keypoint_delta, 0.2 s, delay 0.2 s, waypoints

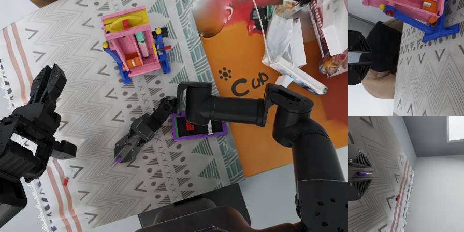R -175 784 -143, -63 31 -71, -75 0 66, 21. L -298 577 108, -2 55 83, -96 22 -17, 18. Camera 808, 1 100 -1, 100 -1 0

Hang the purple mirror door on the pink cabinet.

R511491513503500497496499503 L500499500496502500505500502
